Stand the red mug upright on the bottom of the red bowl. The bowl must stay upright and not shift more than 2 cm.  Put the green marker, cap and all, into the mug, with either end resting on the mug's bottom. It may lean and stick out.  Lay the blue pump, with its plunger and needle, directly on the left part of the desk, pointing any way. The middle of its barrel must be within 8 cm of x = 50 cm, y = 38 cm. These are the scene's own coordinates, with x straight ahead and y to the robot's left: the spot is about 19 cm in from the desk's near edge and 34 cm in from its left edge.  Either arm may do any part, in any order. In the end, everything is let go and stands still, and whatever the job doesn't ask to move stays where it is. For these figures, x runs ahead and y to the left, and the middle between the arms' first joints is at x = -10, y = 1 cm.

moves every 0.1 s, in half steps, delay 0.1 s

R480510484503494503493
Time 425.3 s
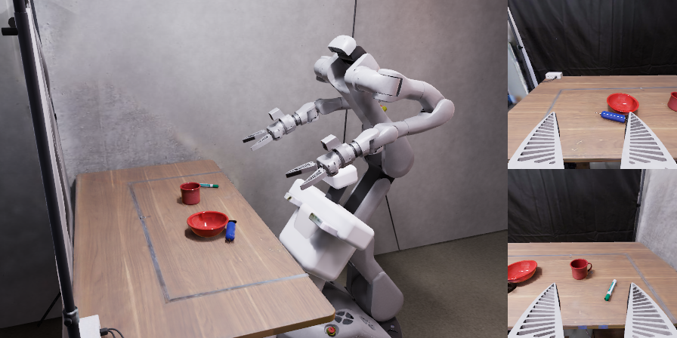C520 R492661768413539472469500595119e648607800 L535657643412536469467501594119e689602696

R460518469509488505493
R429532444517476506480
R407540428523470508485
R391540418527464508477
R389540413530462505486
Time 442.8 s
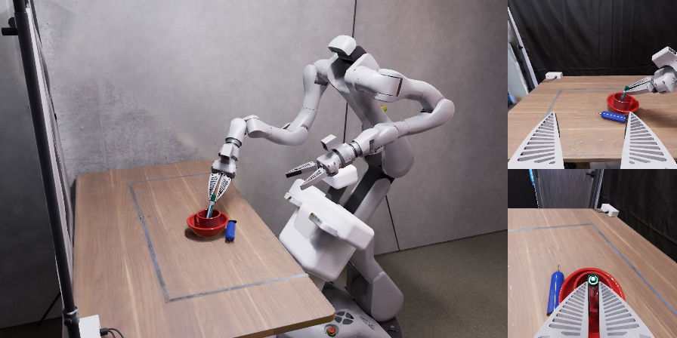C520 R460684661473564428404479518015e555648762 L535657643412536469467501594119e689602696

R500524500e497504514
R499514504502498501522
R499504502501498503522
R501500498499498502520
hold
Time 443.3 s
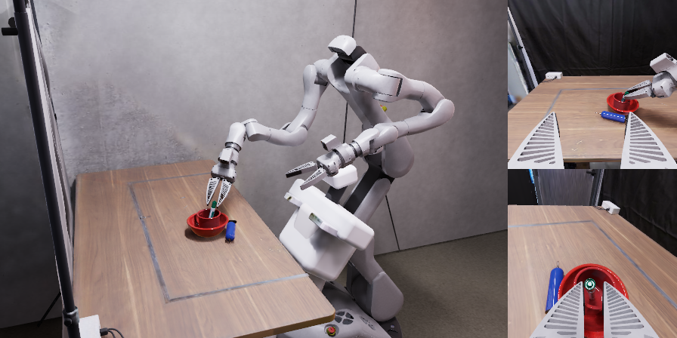C520 R460688661473564428404479517033e554648764 L535657643412536469467501594119e689602696

hold
hold
hold
hold
hold
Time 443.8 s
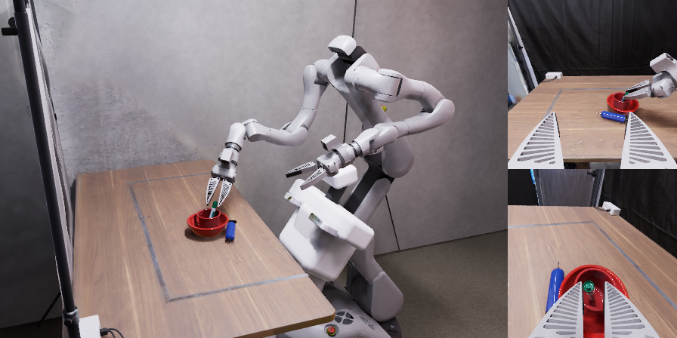C520 R460688661473563427404479517035e554648764 L535657643412536469467501594119e689603695

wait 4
R505476517500500500506 L487508500496510494500
R510452531500500500506 L475518497489520490500
R514426560502502501512 L454524498483534483491
R519410581502504501509 L441534498480544478491
R514434614499506504507e496516599 L430534498477550475489
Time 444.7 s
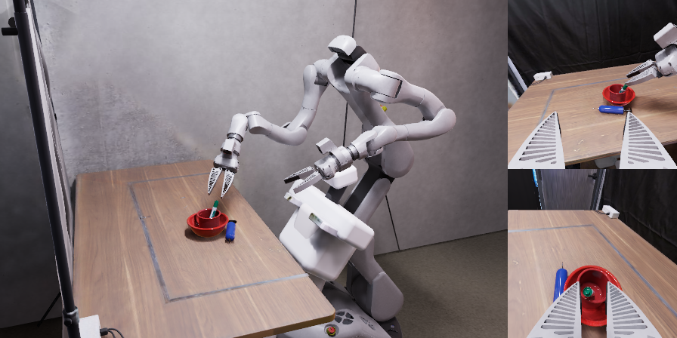C520 R463677668474563427404479517045e555649770 L530662642412543481484512598112e685610683

R508466637496508505500e515518622 L427536497475554476494
R503498650501508504500 L425534494473554475489
R509506639499506504500 L427536491472554473493
R515506601 L428534487472554473489
R517508570499502502500e529496574 L429536485471554475493
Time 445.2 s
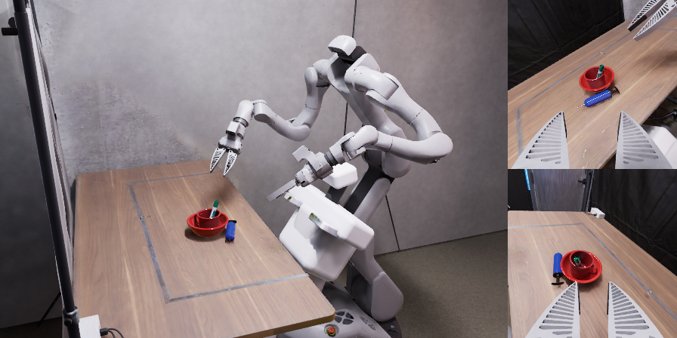C520 R463669701466560427406476524049e560653792 L514673642422562509534529589093e663619640

R512504532e506492560 L430534483471552475489
R505508517 L428530481471552475494
R503504503 L425524471468552476490
L419514460468552478494
Re489494519 L410506455467554480489e328468465
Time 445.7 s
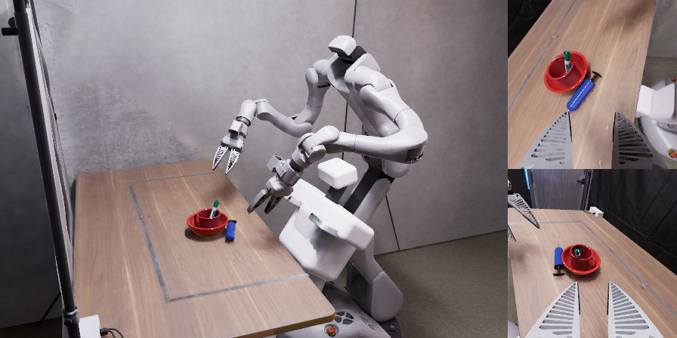C520 R464670707465559427406475524049e563652801 L502688644450583525577529557075e627604612

Re487492523 L399504457467558480493e314490486
R499502504 L393504466468558478490e306492502
L394502470468558478494e301480520
L406490479476546485494e340468525
L421476489485530495500
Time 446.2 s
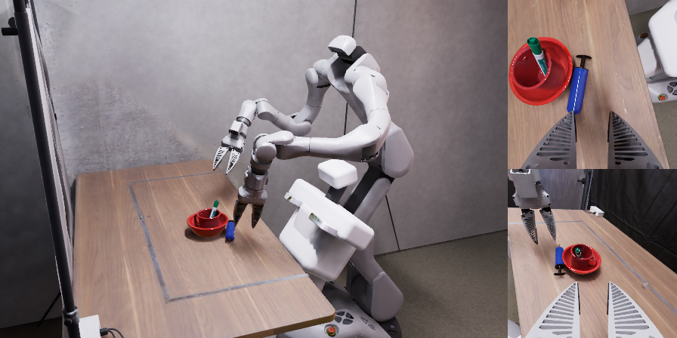C520 R465670707465559427406475524049e562651804 L488698638480596521598517512058e591601610

L460484494492514499500
Re491494512 L484488498e480484503
Re492496510 L497496497
L496496499
hold
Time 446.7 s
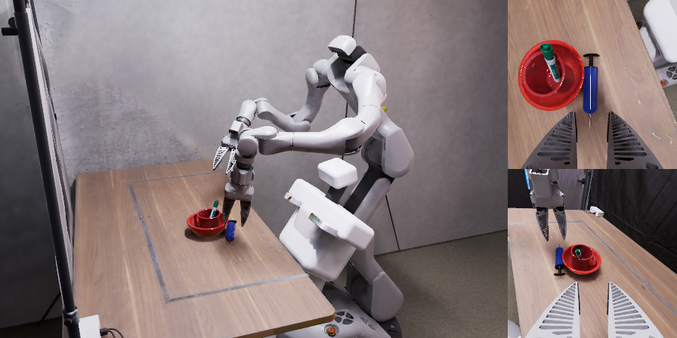C520 R465670707465559427406475524049e561651805 L481696637484597517599516502056e578596613

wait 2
L493518502511502498494
L488534504521504495494
L483550505518504496492
L481558510516504497500e447498530
L487552512509502499500e455492524
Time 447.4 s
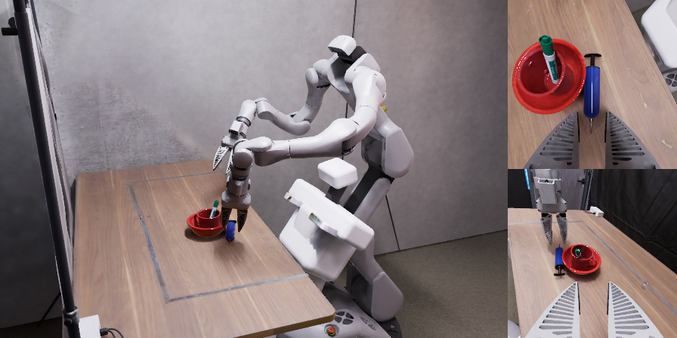C520 R465670707465559427406475524049e561651805 L479704638487595529599513502046e573597616

L482530502
L488520504
L496520505
L499512502
L500506500e492492504
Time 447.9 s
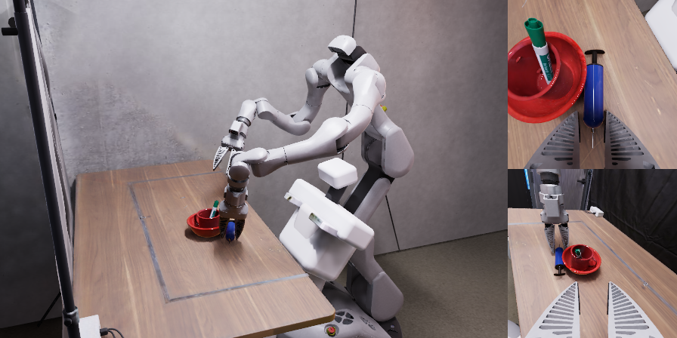C520 R465670707465559427406475524049e561651805 L477711639486594531599514502044e566597620

Le493490502
L495494496
L497496497
L500500500500500500474
L500500500500500500474
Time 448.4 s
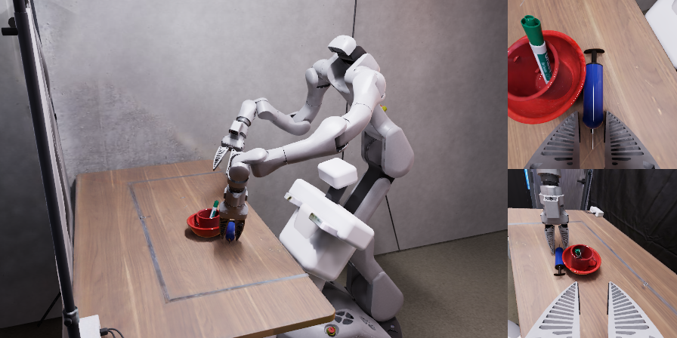C520 R465670707465559427406475524049e561651805 L477712639487594531599513502039e566596620

L500500500500500500485
L500500500500500500485
L500500500500500500485
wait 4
L509476499
L517452500
L529432466500490500490
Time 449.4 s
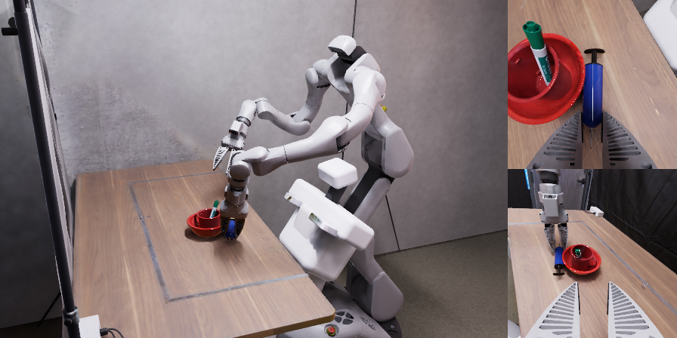C520 R465670707465559427406475524049e561651805 L478709640487594531599514501034e568595618

L537426433498480499490
L539452391498470499490e561454460
L536480371499464497490e549462471
L525490354498458499490
L521496359499458502490
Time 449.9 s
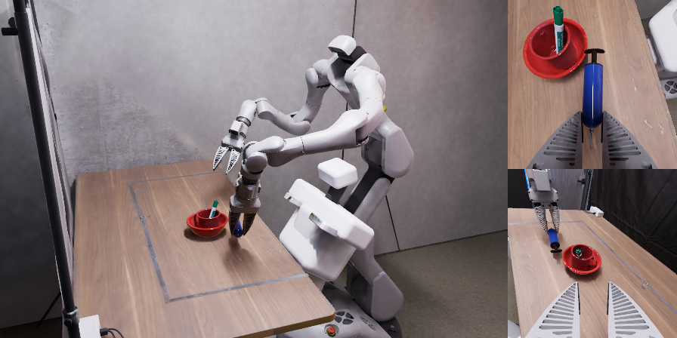C520 R465670707465559427406475524049e561651805 L486698619481594527597513523034e580588610

L526508369500460500490
L525514377500464500490
L519530407500472500490
L514544433500480500490
L506550472500490500490
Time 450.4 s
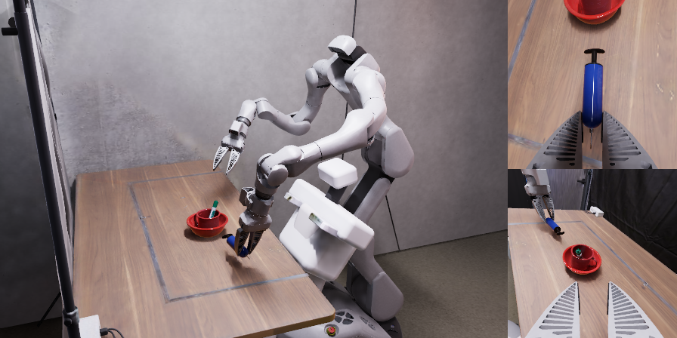C520 R465670707465559427406475524049e561651805 L491702590473594520586514550034e584587608

L502548494
L501538504
L501528503e477506511
L501514503e483500507
L492496499
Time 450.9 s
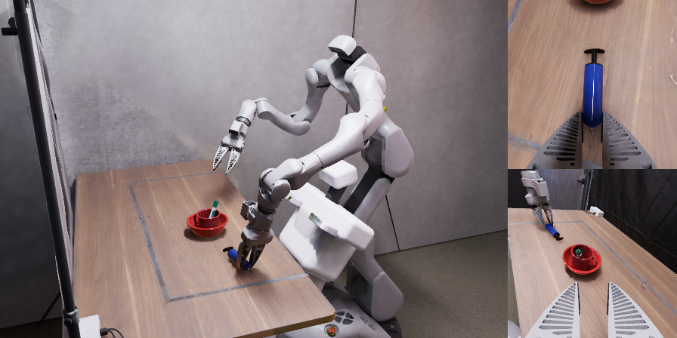C520 R465670707465559427406475524049e561651805 L492712588473594520584513552034e579591611

L494496500
hold
hold
hold
hold
L500500500500500500521
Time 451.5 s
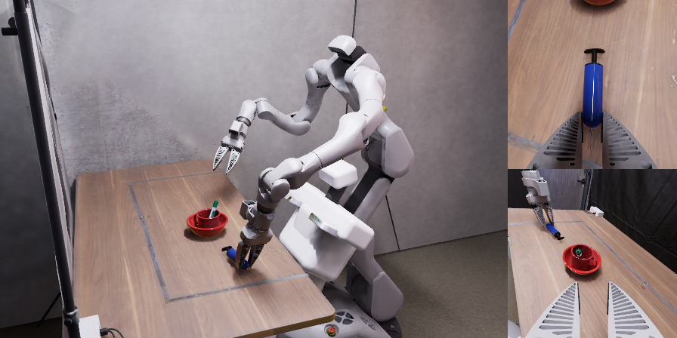C520 R465670707465559427406475524049e561651805 L491711588473594519584514552034e579590611

L500500500500500500521
L500500500500500500517
hold
hold
hold
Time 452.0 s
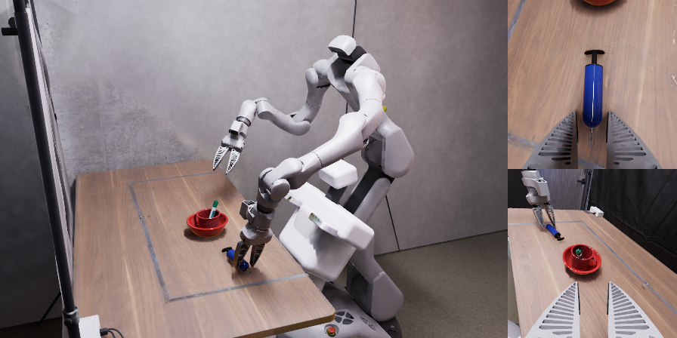C520 R465670707465559427406475524049e561651805 L491711588473594519584514552053e579590610

hold
L503480499
L506462496
L510432491500500500510
L512412490500500500510
L511404487499500502511
L511406487499498502507
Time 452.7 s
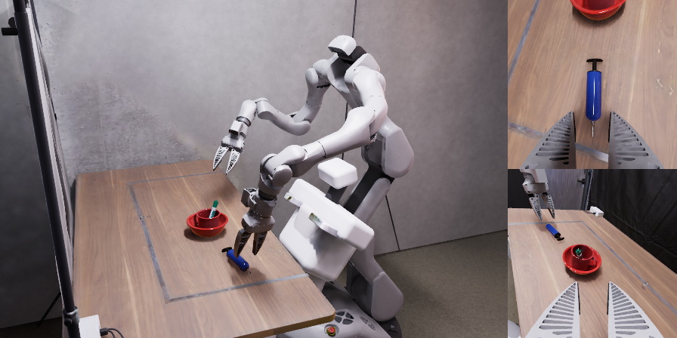C520 R465670707465559427406475524049e561651805 L492697587473594520585514552062e585584607

L510428489499498502506
L507448492
L506474496
L503488499
hold
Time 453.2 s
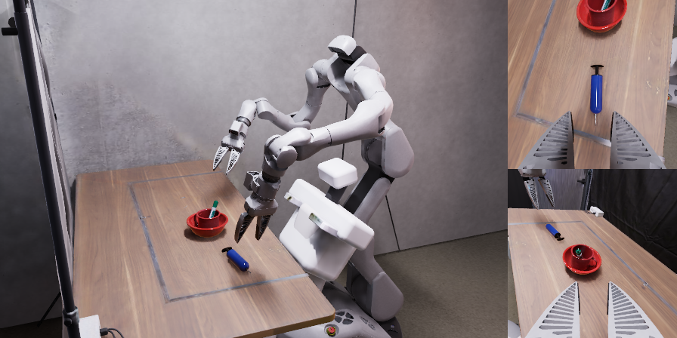C520 R465670707465559427406475524049e561651805 L494684585471594519584515552069e592578605

hold
hold
hold
hold
hold
hold
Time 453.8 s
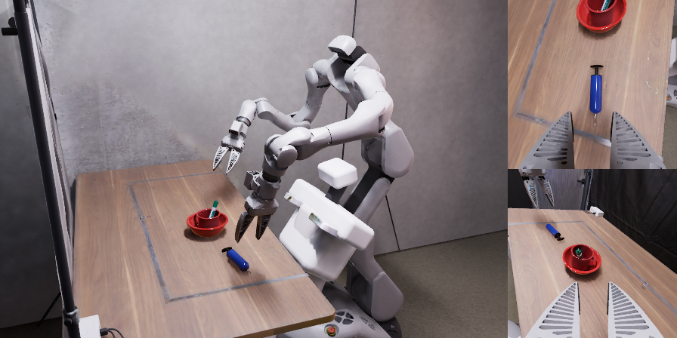C520 R465670707465559427406475524049e561651805 L494684585471594519584515552069e592578605

hold
hold
hold
hold
hold
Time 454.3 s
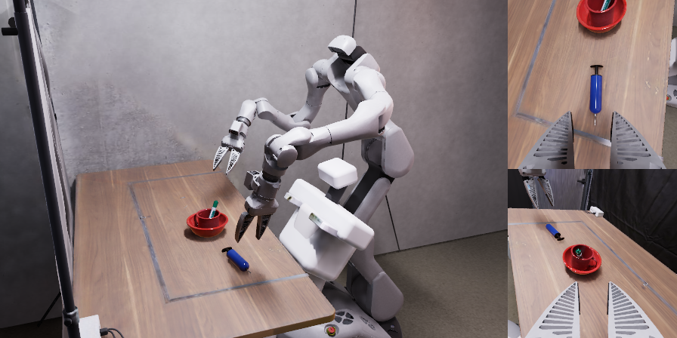C520 R465670707465559427406475524049e561651805 L494684585471594519584515552069e592578605

hold
hold
hold
hold
hold
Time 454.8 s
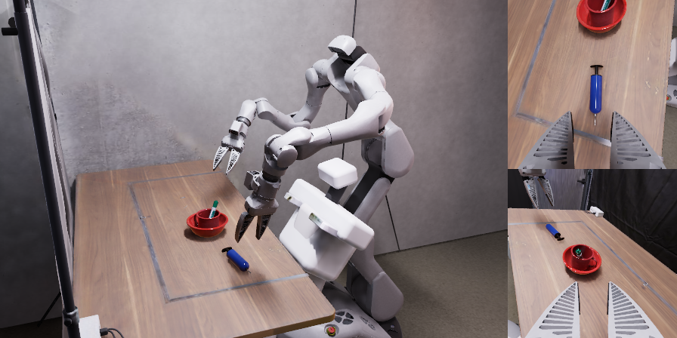C520 R465670707465559427406475524049e561651805 L494684585471594519584515552069e592578605

done
